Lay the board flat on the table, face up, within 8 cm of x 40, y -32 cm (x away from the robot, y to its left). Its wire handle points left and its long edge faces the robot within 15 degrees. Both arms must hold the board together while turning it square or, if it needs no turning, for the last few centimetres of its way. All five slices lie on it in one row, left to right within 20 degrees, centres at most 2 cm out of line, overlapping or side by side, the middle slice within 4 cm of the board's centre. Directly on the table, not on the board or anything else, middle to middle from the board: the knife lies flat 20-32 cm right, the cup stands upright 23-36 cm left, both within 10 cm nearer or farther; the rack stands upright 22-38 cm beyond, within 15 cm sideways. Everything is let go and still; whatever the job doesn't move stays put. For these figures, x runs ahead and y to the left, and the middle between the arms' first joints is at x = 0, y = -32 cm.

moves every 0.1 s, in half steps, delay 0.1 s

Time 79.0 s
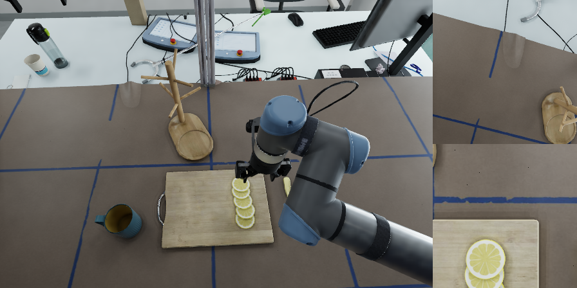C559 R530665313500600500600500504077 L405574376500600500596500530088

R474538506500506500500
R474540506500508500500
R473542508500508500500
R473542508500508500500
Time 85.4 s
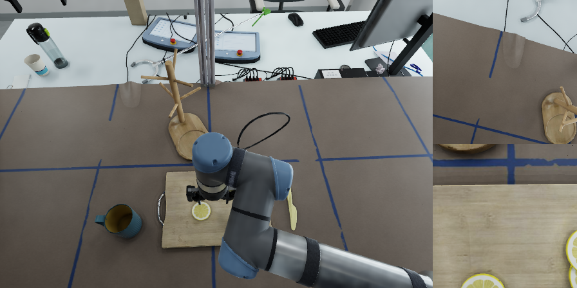C559 R499675301500600500600500505078 L405574376500600500596500530088

R565456526500484500500
R539474516500490500500
R522486509
R513492505
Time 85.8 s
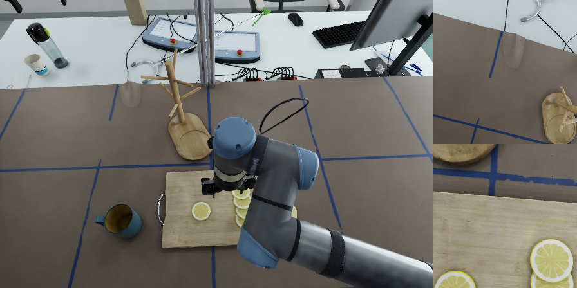C559 R507669304500600500599500513078 L405574376500600500596500530088

R509496504
R506498502
R504498502
hold
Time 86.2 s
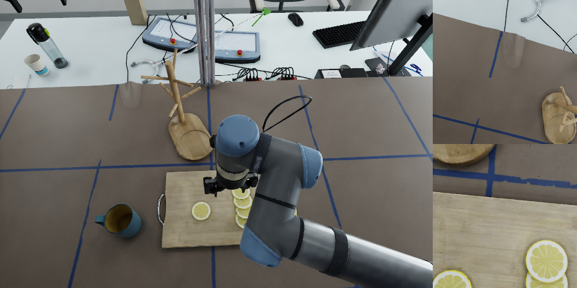C559 R508668305500600500599500514078 L405574376500600500596500530088

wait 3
R505510504500502500500
R511520509
R518528514500504500500
R525534517
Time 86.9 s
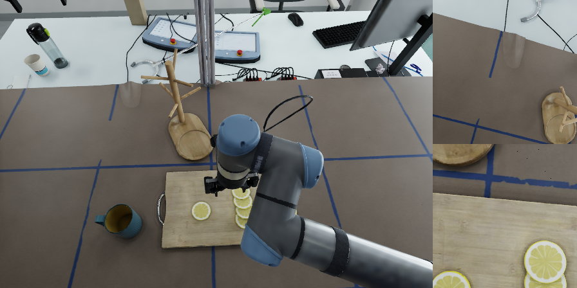C559 R509668305500600500599500513078 L405574376500600500596500530088

R522530515
R522530515500504500500
R524532516
R525534517500506500500
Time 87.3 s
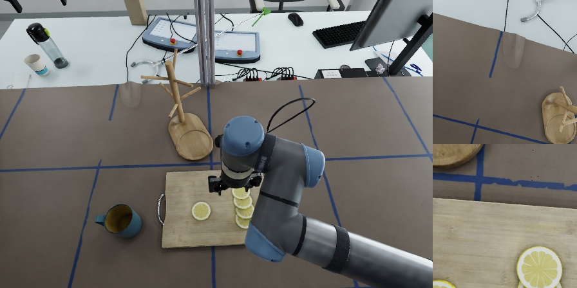C559 R511672307500600500599500512078 L405574376500600500596500530088

R527536518
R524530514
R524532514
R524532516501504498500
